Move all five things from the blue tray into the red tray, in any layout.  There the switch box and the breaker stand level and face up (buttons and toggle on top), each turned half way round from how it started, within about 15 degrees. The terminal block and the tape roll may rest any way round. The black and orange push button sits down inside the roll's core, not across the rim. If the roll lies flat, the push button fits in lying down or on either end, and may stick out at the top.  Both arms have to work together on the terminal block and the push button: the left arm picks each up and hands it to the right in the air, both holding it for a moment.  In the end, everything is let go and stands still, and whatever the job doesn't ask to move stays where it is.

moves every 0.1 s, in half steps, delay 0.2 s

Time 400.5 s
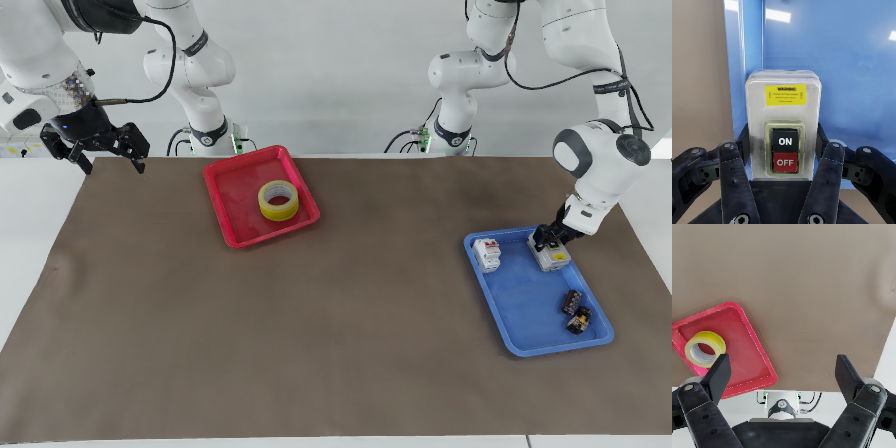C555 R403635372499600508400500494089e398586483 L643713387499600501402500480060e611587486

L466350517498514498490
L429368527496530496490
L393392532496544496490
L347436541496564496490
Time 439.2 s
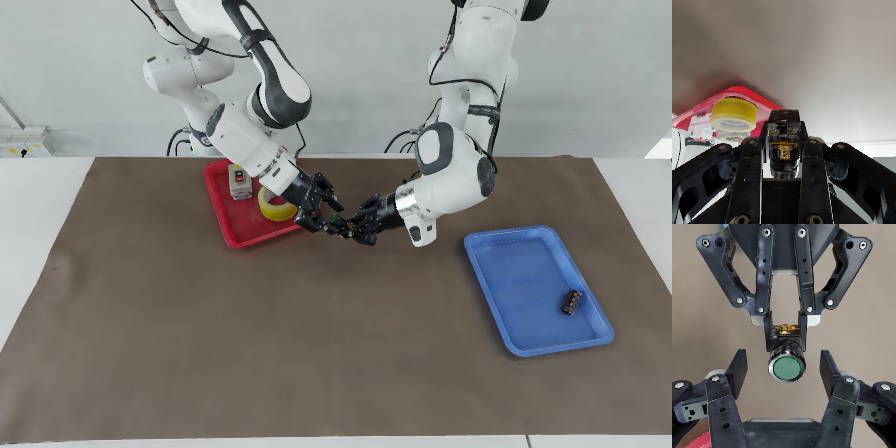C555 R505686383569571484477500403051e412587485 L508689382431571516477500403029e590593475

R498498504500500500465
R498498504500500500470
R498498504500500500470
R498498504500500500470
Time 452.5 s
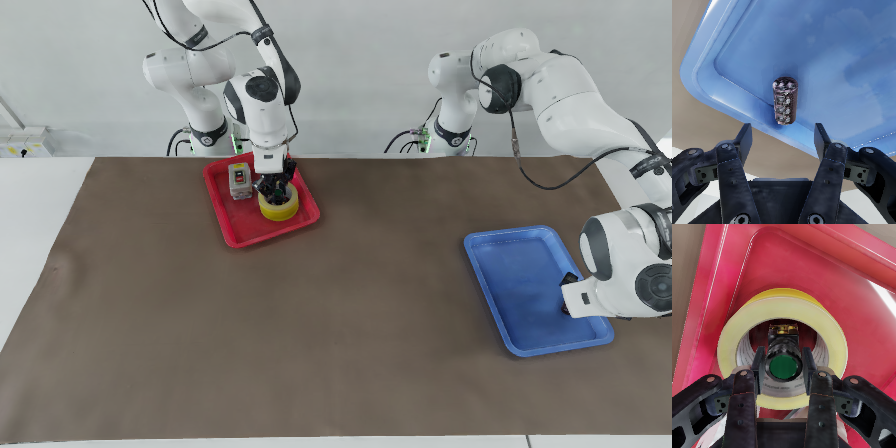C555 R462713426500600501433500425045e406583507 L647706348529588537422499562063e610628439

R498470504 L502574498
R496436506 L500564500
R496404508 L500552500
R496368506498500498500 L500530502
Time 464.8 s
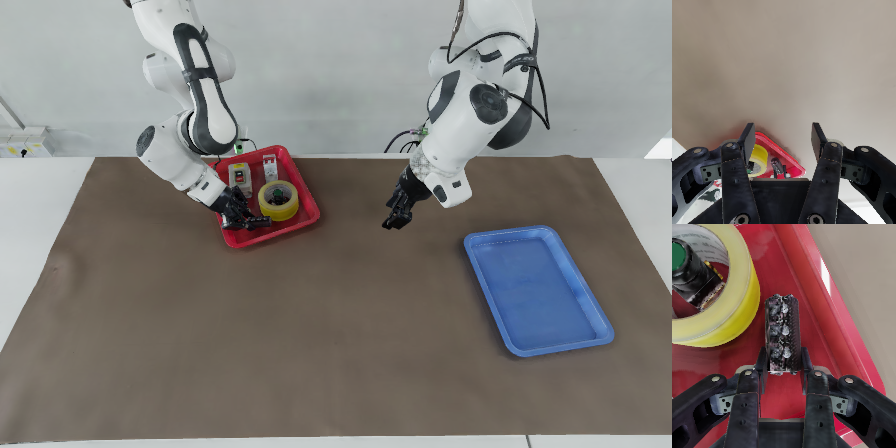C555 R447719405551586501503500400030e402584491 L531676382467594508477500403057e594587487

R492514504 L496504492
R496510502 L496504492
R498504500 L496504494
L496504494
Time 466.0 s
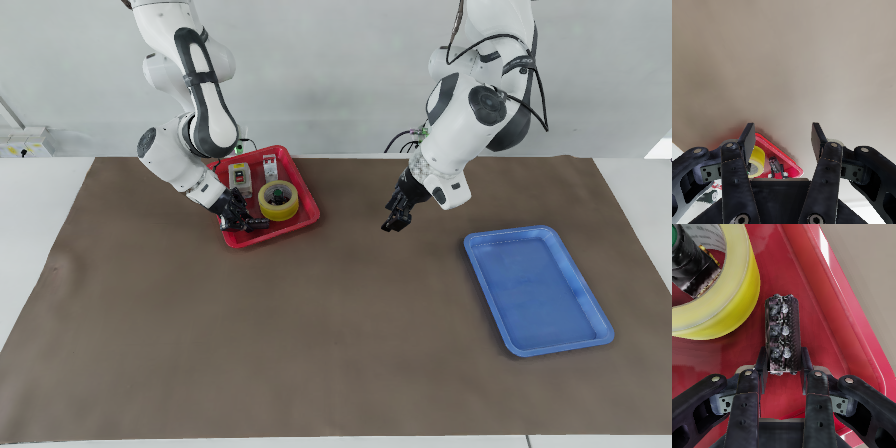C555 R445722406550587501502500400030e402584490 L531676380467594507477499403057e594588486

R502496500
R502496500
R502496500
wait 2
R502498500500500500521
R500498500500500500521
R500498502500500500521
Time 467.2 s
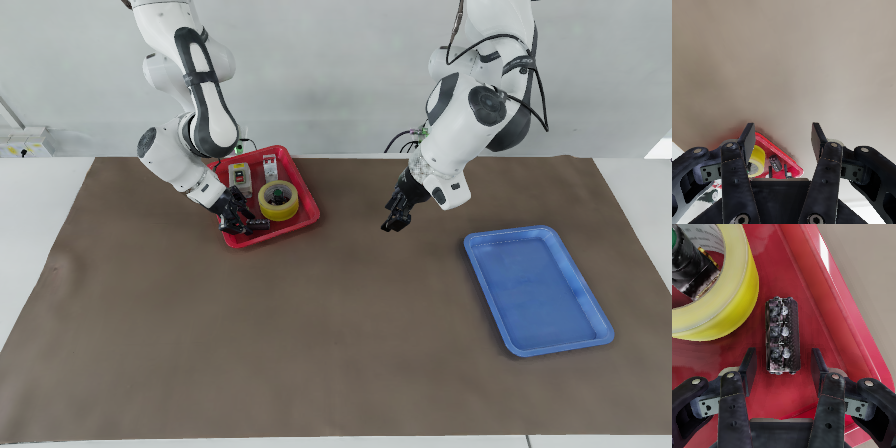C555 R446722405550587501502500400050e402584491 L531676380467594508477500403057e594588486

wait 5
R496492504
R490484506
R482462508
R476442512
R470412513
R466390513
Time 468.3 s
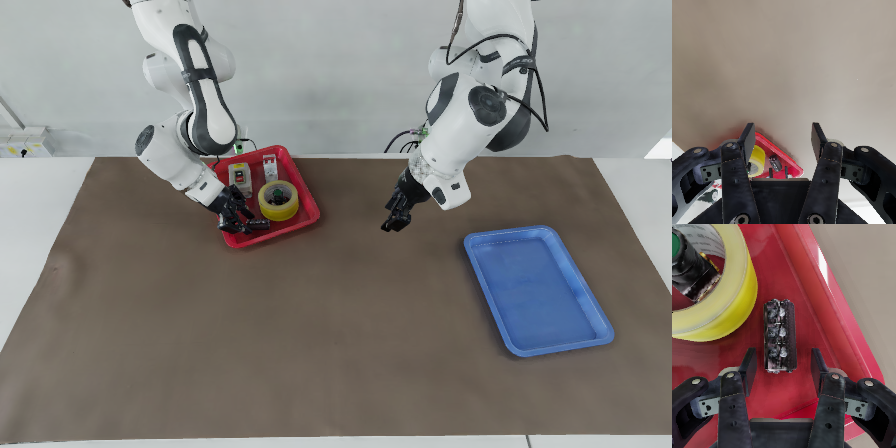C555 R445718405550586500502499400050e400583494 L531676380467594508477500403057e594588486

R460380511
R454378507
R446406505
R440434499
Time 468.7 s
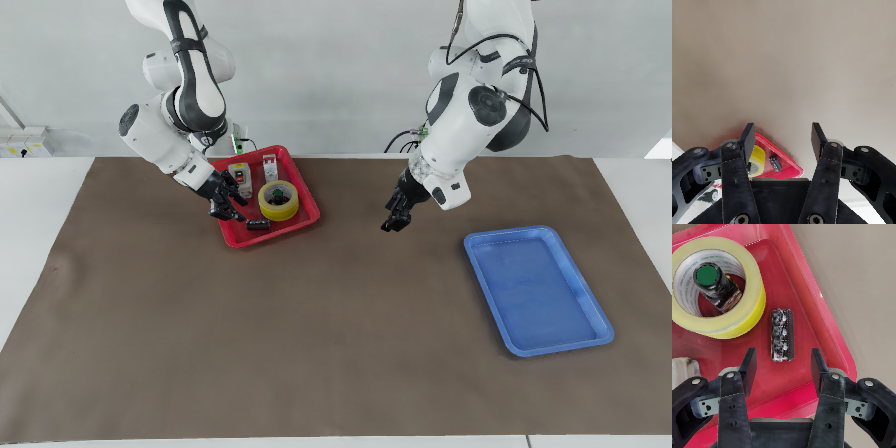C555 R442701406551586500502499400050e396583506 L531676380467594508477500403057e594588486

R444468499
R450492497504502506500
R464504497506500506500
R474506497504500506500
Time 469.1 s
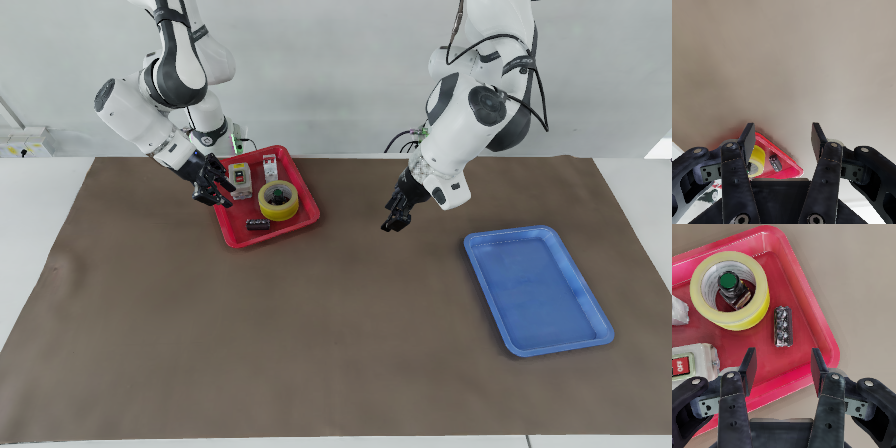C555 R436692406552585499501498400050e394583514 L531676380467594508477500403057e594588486

R480506498504498506500
R480506498504498506500
R480506498504498506500
R480506498504498506500
R484504496504500506500
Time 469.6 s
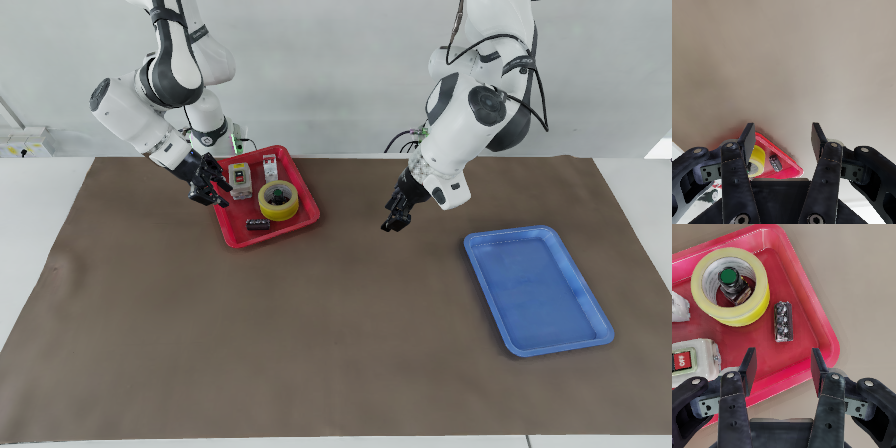C555 R435692406552585499502498400050e394583514 L531676380467594508477500403057e594588486

R490504494
R496504494
R502506496
R504508496
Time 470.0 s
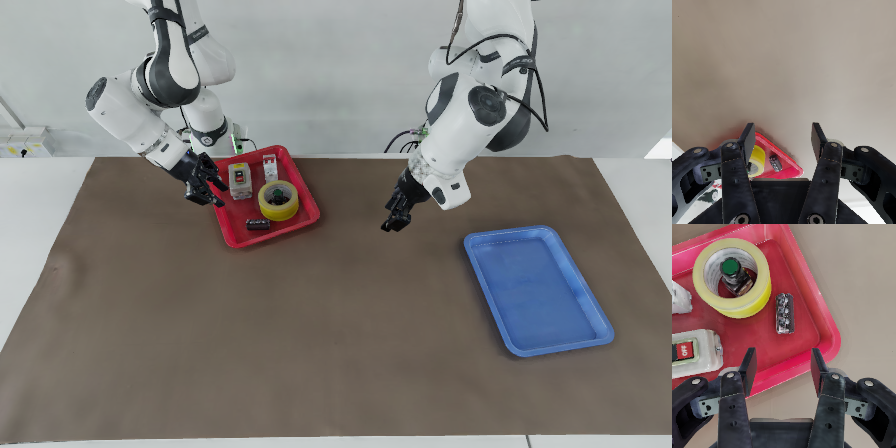C555 R433692406550586500502499400050e394583514 L531676380467594508477500403057e594588486

R502508496
R500506496
R498502496
hold
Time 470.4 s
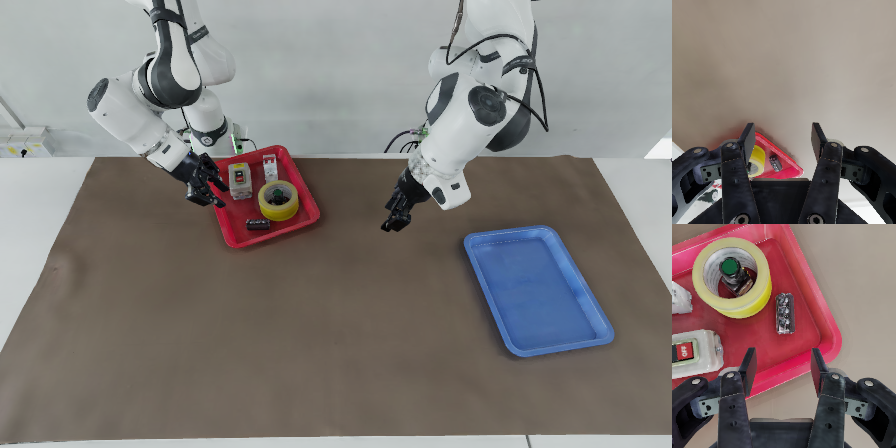C555 R433693406550587501502501400050e395583513 L531676380467594508477500403057e594588486

hold
hold
hold
hold
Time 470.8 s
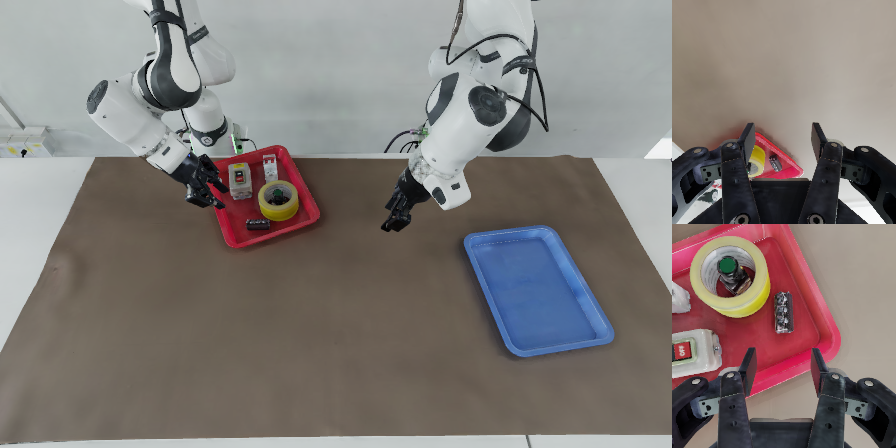C555 R433693405550587501502501400050e395583513 L531676380467594508477500403057e594588486

hold
hold
hold
hold
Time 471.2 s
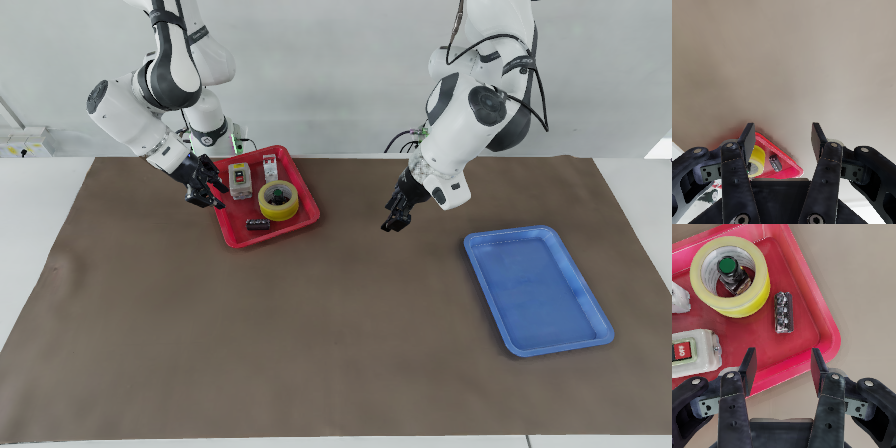C555 R433693405550587501502501400050e395583513 L531676380467594508477500403057e594588486

hold
hold
hold
hold
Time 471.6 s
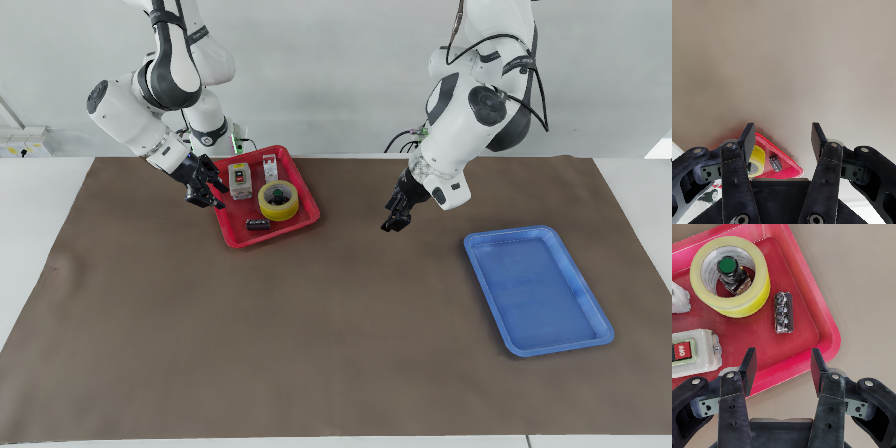C555 R433693405550587501502501400050e395583513 L531676380467594508477500403057e594588486

hold
hold
hold
hold
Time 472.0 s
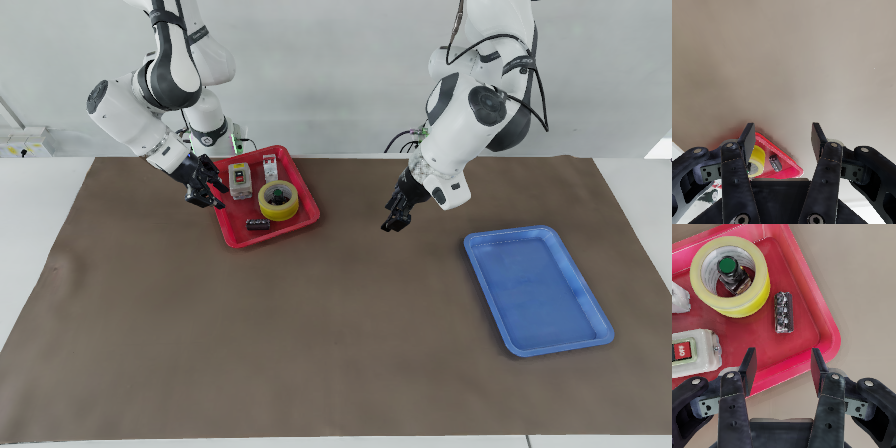C555 R433693405550587501502501400050e395583513 L531676380467594508477500403057e594588486

done
